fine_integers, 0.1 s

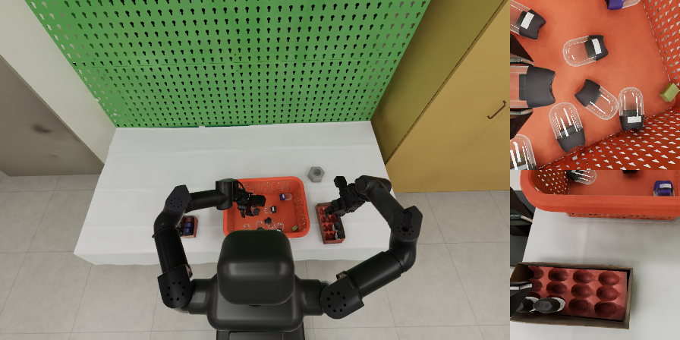R 400 -360 187, -5 25 -97, 11 -96 -26, 54. L 463 31 90, -5 -35 -94, -96 28 -5, 40. Camera -89 -21 1403, 53 3 -85, 1 -100 -2
40030,-35970,18738,-28777,-1745,533,5423,46313,3101,8961,17126,-22981,3657,4014

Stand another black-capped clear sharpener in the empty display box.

40659,-33520,19788,-27621,-2051,724,5470,45332,109,10231,17602,-21779,4663,0
